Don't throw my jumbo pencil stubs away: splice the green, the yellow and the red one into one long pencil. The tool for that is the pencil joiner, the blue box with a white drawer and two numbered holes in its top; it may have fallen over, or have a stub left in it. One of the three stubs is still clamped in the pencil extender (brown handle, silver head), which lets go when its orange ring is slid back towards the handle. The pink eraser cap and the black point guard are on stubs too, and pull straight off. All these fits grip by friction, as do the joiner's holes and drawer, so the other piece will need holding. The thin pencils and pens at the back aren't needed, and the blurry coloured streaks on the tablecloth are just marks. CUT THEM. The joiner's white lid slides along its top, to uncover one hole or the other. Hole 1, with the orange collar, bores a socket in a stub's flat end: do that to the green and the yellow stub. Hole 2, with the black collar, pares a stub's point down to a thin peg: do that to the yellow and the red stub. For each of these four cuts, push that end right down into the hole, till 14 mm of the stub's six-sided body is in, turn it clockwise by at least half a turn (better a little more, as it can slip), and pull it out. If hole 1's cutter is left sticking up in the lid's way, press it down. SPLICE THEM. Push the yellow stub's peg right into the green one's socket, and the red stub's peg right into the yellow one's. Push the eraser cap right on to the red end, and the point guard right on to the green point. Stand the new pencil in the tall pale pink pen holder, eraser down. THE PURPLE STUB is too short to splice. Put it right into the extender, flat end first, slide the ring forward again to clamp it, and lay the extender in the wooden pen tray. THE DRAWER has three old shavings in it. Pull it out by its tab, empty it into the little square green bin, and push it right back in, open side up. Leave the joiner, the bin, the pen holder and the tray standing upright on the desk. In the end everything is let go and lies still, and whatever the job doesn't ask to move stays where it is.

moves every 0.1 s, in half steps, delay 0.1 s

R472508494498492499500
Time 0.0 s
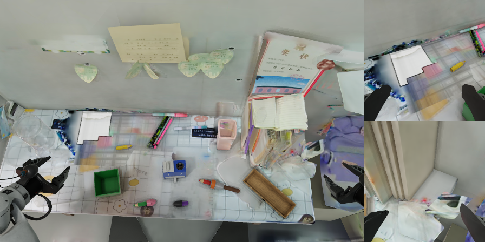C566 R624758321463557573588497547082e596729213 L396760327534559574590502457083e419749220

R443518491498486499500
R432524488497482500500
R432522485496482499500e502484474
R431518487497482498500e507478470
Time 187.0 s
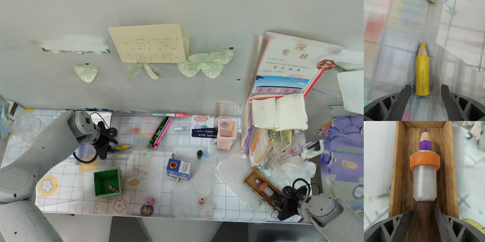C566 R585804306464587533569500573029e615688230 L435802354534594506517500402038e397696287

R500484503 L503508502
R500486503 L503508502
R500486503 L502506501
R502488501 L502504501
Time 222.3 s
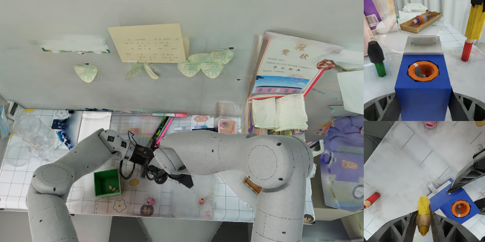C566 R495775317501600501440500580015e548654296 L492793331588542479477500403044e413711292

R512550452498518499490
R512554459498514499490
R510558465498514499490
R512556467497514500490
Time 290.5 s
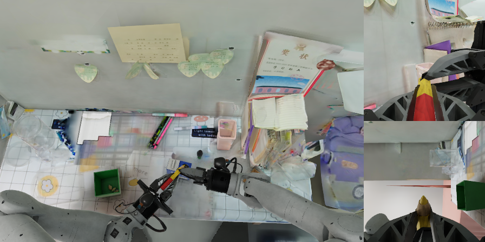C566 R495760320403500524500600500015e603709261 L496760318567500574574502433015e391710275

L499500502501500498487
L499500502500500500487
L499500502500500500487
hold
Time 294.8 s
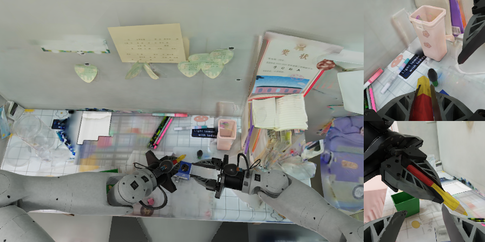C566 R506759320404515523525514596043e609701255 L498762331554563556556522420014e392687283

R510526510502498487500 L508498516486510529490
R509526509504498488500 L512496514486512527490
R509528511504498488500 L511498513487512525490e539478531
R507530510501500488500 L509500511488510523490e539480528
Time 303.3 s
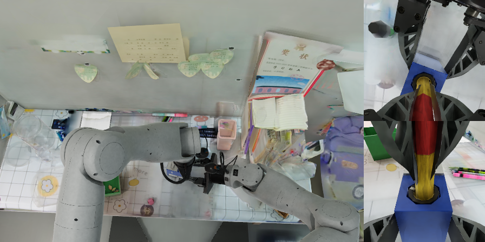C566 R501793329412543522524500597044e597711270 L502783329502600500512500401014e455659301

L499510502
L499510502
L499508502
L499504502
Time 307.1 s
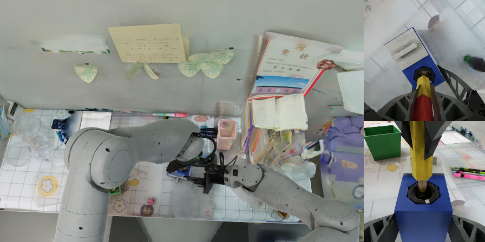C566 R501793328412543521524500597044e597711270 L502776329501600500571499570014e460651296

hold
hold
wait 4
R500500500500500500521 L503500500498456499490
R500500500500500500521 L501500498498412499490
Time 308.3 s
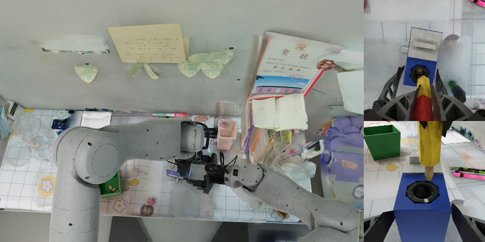C566 R501793329412543522524500597063e597711270 L502774330501600502498498600014e453653298

R518490496 L502504494497438498490
R516490495 L501504496497438498490
R519486491 L501504496496418499490
R518490496 L498502496497438500490e516490495
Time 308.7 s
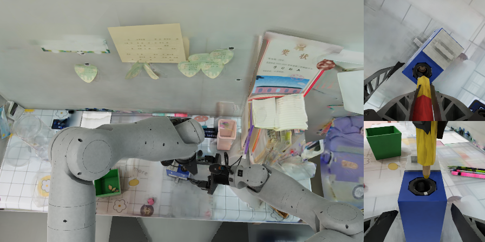C566 R505792328412543522524500597063e599709268 L502774329503600501446501584014e450655300

R516490495 L497502500499430502490
R520488490 L497500500499410502490
R515490493 L496500499499440502490
R515490493500502500500 L494500501499438502490e494504501
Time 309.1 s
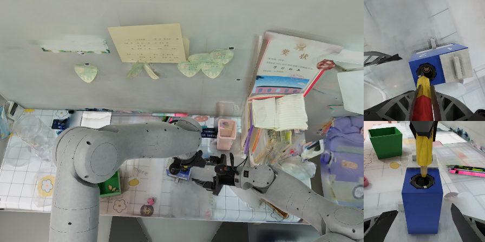C566 R509790327412543522524500597063e602707265 L503774329503600501411502545014e453653299

R519488491 L497502500497408500490e485510507
R515494493 L500502493496442499490
R510494493500504500500 L502502494496442499490
R511492488500508500500 L501502498497410498490
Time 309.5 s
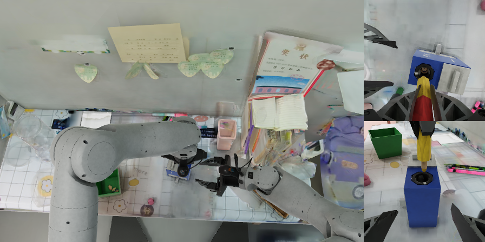C566 R512788326413543523526500597063e604705263 L502774329502600501400502497014e451654299

R513496485498510499500 L500502497497398498490
R506498485498512499500 L499502494496398499490e465530514
R503500485498512499500 L503504492494398498490e458538517
R503500482497512498500 L505506489494396495490
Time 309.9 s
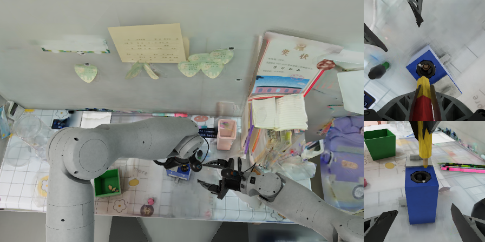C566 R515787324415544531534500594063e606703259 L501774330501600502429502430014e447657301

R503504490497514498500 L504504495497396498490
R502504494498514499500 L504504495497398498490
R501506496498512499500 L498498486498438486490
R502506497498512499500 L491492479500480476490
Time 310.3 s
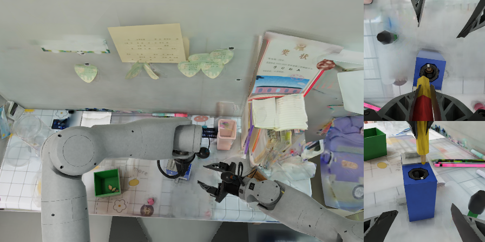C566 R516787324420545539544500590063e608703255 L502773330502600503493503400014e438665303

R501506496498510499500 L486490482501492478490
R501506498498508499500 L485488484502492480490e442480481
R502508501498508499500 L485484484503490475490e440476474
R502508504498510499500 L475482490505490479490
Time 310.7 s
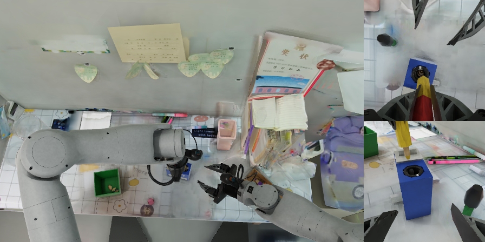C566 R516788324423546545550500586063e608703254 L500771327518598505501505400014e424666300

R500508503498510499500 L477482491504490478490
R500508503499510502500 L481484486503490475490
R499506502499508502500 L483488490504490481490
R496508505500508500500 L481488489501492481490
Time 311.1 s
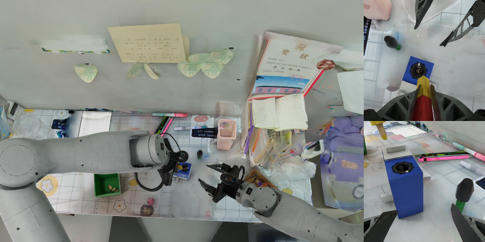C566 R518790326427546550557500582063e608704254 L496767325533594511509508401014e410665294

R497510510498512499500 L482484487502492477490
R496510505497508500500 L481488492501492481490
R497508508499508502500 L483488490501492481490
R500510517500512500500 L483484490504492478490
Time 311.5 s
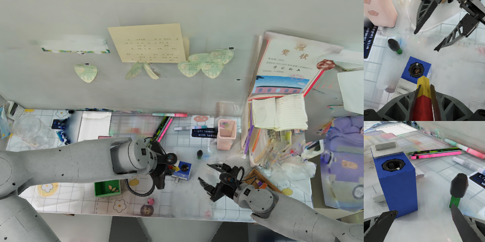C566 R518792328431547555563500578063e607705255 L494764322546588514515508401014e399668287

R498508513500510500500 L483488490501492481490
R498508513500508500500 L483488490501492481490
R501510516500508500500 L485488489501492481490
R499510514500508500500 L484490488501492481490
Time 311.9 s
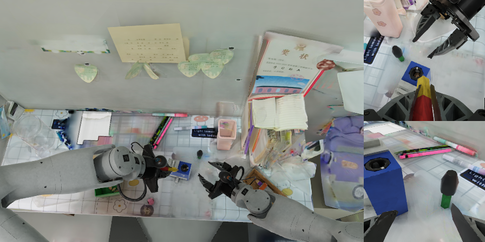C566 R519793331436547560569500573063e606707256 L491761321557580518521507402014e390671279

R499506509 L489494492499496487490
R496504509500504500500 L489496492498496489490
R499506514502506501500 L490494493499496487490
R498506513500506500500 L490496490499496487490
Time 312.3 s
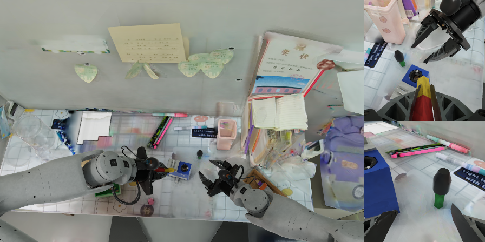C566 R519795334439547563572500570063e605708257 L489759319565574521524506403014e384673272

R499506512 L491496491498496489490
R497504510499504502500 L491496491500496490490
R497504510 L490496493500496490490
R495504506502502501500 L493500493499496492490
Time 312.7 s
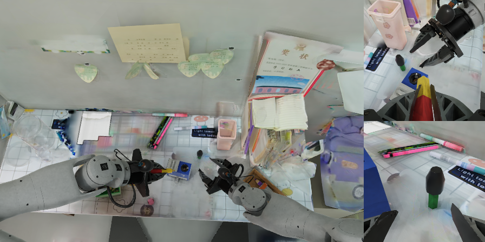C566 R520796336441548565574500567063e604709259 L487757318570568523527505404014e381676267

R497502508502502501500 L495500494499498494490
R498504506500504500500 L495500494499498494490
R499502509 L495498494499498492490
R495504506500502500500 L495498494499498492490
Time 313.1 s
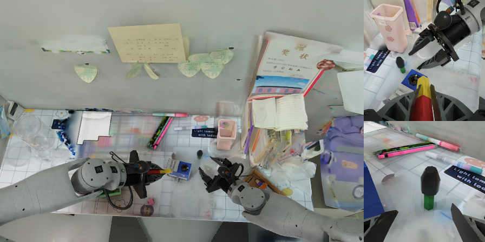C566 R520797338443547567576500565063e604710259 L486756317572565524529503404014e379677263

R497504508 L495498494499498492490
R497504508500504500500 L495498494499498492490
R499504509 L495500494499498494490
R495506506499502502500 L495500494499498494490
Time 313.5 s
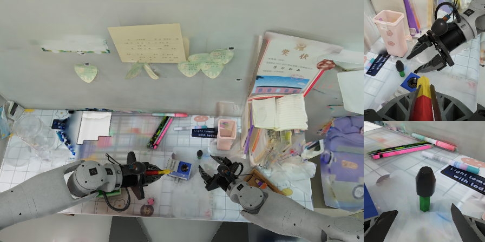C566 R520798340445547568578499563063e603711260 L485755317576560525530502405014e377679260

R497506508500504500500 L495498494499498492490
R496502505 L495500494499498494490
R494500501 L495502496
L500502497
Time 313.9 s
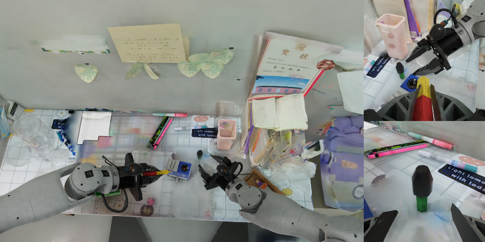C566 R521799341446548570579499561063e602712261 L484754316578558526531501405014e376680257

L500504497
L500504497
hold
hold
hold
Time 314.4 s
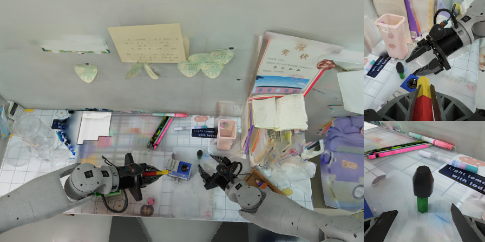C566 R520799341446547570579499562063e602712261 L484755316578557526531501405014e376680257

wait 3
R492506511502500501471
R484512518502500501471
R484514518499500502483
R491510513
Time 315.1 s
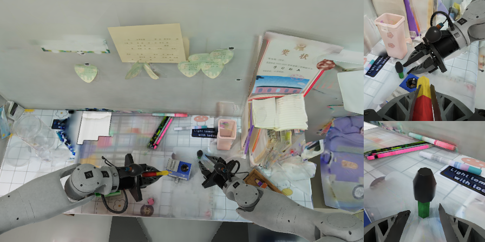C566 R518800343446547570579500562036e600714263 L484755316578557526531501405014e376680257

R493506513
R493508510
R493508510
R494508508
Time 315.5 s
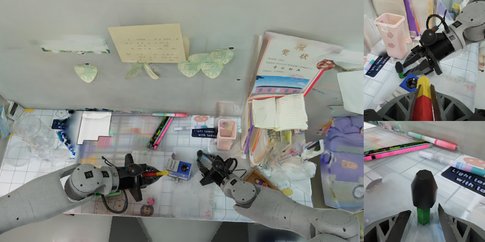C566 R516802345446547570579500562035e598715265 L484755316578557526531501405014e376680257

R494506508
R493506510
R495504506
hold
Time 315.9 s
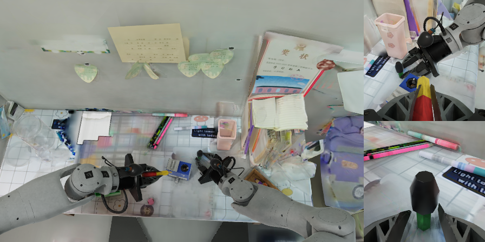C566 R515803347445547570579500562035e596717266 L484755316578557526531501405014e376680257

hold
hold
hold
R500500500500500500465 L500502497505498494490
R500500500500500500465 L498504496511498488490
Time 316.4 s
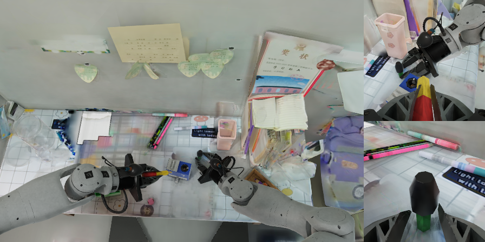C566 R515803347445547570579500562028e596717266 L484755316578556526531501405014e376680257

R500500500500500500479 L496510492509498487490
R500500500500500500487 L496510492509498487490
R500500500500500500487 L495510494511498488490
R500500500500500500487 L493510493511496488490
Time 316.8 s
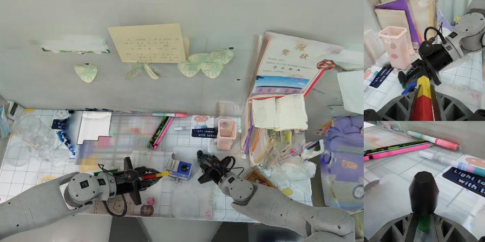C566 R515803347445547570579500562013e596717266 L484755315583546531532507405014e375682254

R500488500 L495510494507496490490
R498476499 L495510494505498494490
R500468500 L497506498505500494490
R502466501 L497506498504498495490
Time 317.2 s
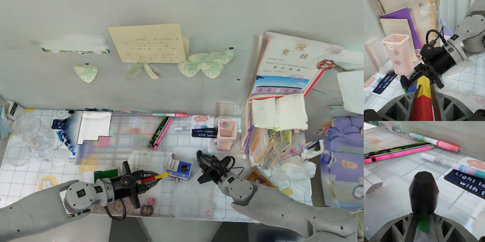C566 R514801347445547569579500562013e597715266 L484756314586538535534510407014e375684253

R502476501 L497506498504498498490
R498476499501500506490 L500504497
R496474492500500507490 L500502497502500497490
R496470492501500508490
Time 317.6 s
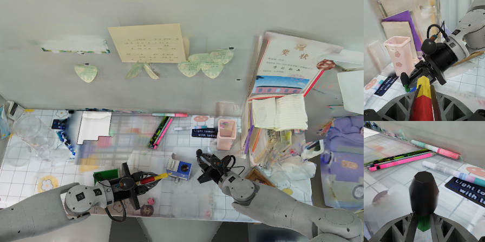C566 R514796346444546569578502562013e599713265 L483757314586535537535512407014e375684254

R494468491500498510490 L498506499502500497490
R496470492499498509490 L498504499505498496490
R495468494500500507490 L498506496
R493468493500500507490 L501504496502500497490
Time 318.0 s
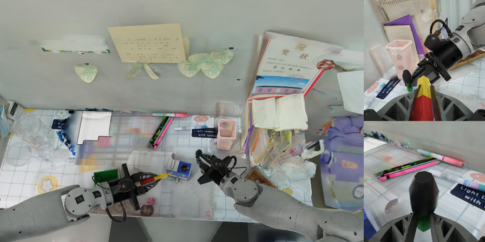C566 R512791343441544568578507563013e601711263 L483757314587532539536514408014e375685255

R497478493 L501500498
R497478493500500507490 L498504499501500498490
R493474490499498509490 L498502499
R493470490499498509490 L498504499502500497490
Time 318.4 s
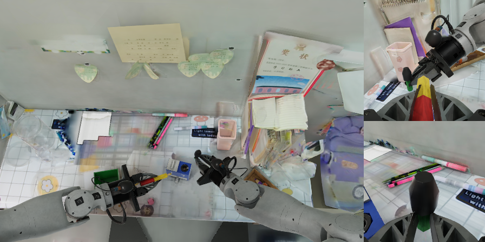C566 R511787341439542567577512563013e603710261 L483757313587529539536515408014e376685255

R493470490500498510490 L498502499504500495490
R494470488500498510490 L500506497502498497490
R494472488499500509490 L500504497504498498490
R494470488499500509490 L500504497
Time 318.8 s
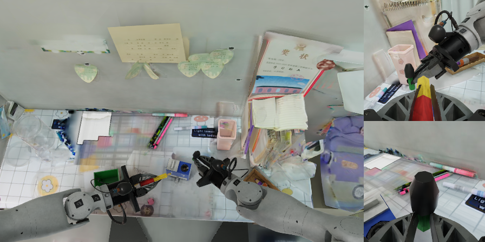C566 R509782339435538566575518564013e604708259 L483757313588526541538516409014e376686256

R495480494500500507490 L498504499
R497482493500498507490 L498502499502500497490
R494478488499498509490 L498502499504500495490
R492474487497498510490 L500506497502500497490
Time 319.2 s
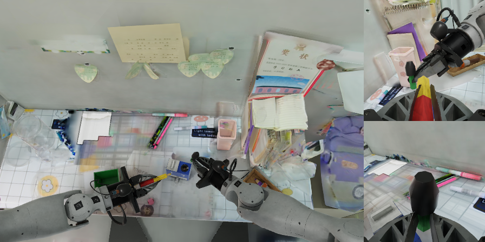C566 R508778336432536564573523565013e605707258 L483757313588523541538517409014e376686257

R491472486497498510490 L500504497505498496490
R492472487497498510490 L500504497
R492470487499498512490 L498506496502500497490
R496478492500500507490
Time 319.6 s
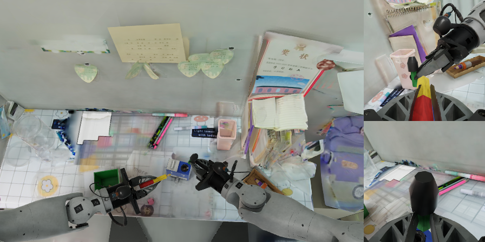C566 R506773333428532562570530565013e607706256 L482758312588519543539519410014e377687258

R495480489500500507490 L500504497502500497490
R491478486497498510490 L501502498505498496490
R490476483496496512490 L500506497505498496490
R490476483496498512490 L500504497504500495490
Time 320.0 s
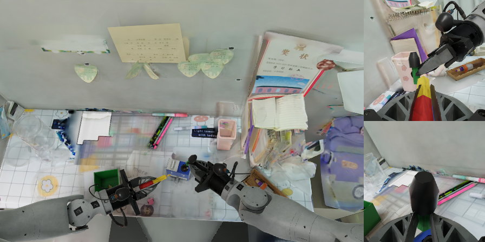C566 R504769330426528561567535566013e608705254 L482758312588516544541520411014e377688259

R492476484499498512490 L498504499504500495490
R490478483497498510490
R493482485497498510490 L501502498504500498490
R492484484497496510490
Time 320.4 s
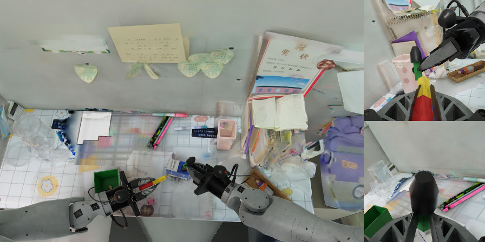C566 R502765327422523559562542566013e608704253 L482759311589512545542521412014e378690261

R493488485496498509490 L503502500502498497490
R493488485496498509490 L502500501504498495490
R493488485499498509490
R495490489500498507490 L502502501503500500490e499510494
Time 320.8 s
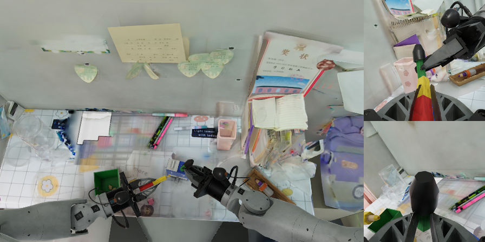C566 R500762324420519556558548566013e609704252 L482759311589509546543522412014e379691262

R495492489498498506490 Le497510493
R497492490498498506490 L497504500501498498490
R497494490
R501498496464508526490 L500502500506500495490
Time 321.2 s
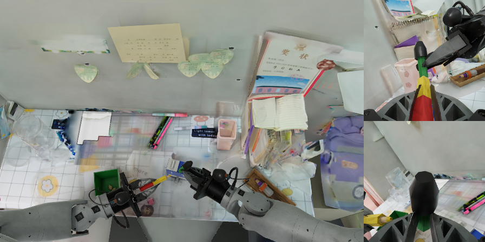C566 R498760322418516554554551567013e609704252 L482759311588508546544523413014e379693262

R501498498429514547490 L503502500510498493490
R501498498440512538490 L507508500505498496490
R502496501461508526490 L509504501
R501498498466506523490 L509498504
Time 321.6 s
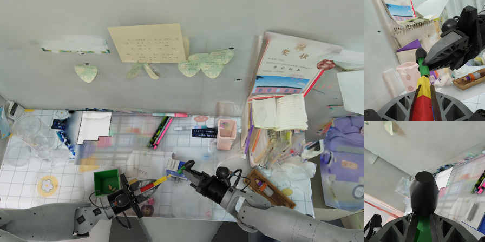C566 R498760321418517555541584536013e609704251 L483760311588502547545525414014e380695264

R502498501466508523490 L510500507
R502498501472506519490 L510500507501500498490
R501498498472506519490 L508500506e501512498
R504498501468508521490 L508500506e501512496
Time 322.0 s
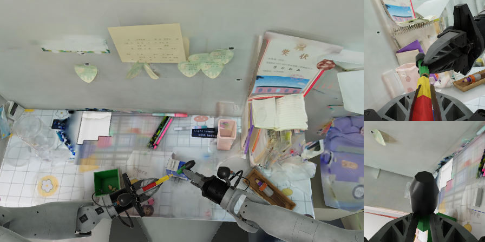C566 R498760321418517554528595513013e609705251 L485760312588502547545525414014e381696265

R503500500466506523490 L505502506
R500498500468506524490 L505502506
R502500501470508521490 L508500506501498498490
R500500500485504511490 L505500506
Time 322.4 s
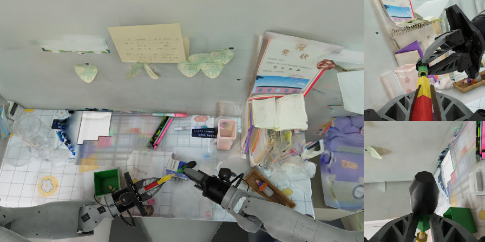C566 R499760321418516555511599488013e609705250 L486760313588501547545525415014e381697265

hold
hold
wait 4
R496500499
R492500497501498498490
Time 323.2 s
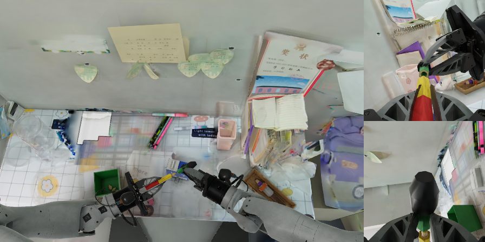C566 R498760321418516555508598484013e609705250 L487760313588500548546525415014e382698266

R491500496
R491500496
R489500495
R490500493
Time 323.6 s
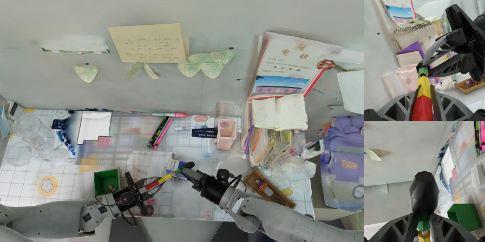C566 R497760321418516554509598484013e608706251 L487760313588500548546525415014e382698266

R489502492
R487502491
R487500491
R489500492
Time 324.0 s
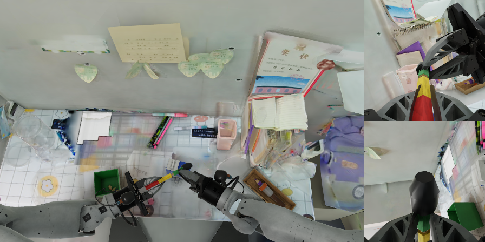C566 R495760320418516554509598484013e608707251 L487760313588500548546525415014e382698266

R487500491
R489500492
R490498490
R490498490
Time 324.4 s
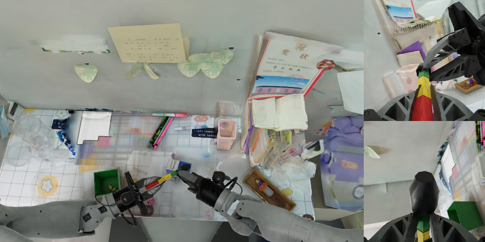C566 R493760319418516555509598484013e608707252 L486760313588500548546525415014e382698266

R491498491
R492500494
R494500495
R495498494
R495498494
R495498494
R495498494
R495498494
R495498494
R495498494 L500498500500502500527
R495498494 L500498500500502500527
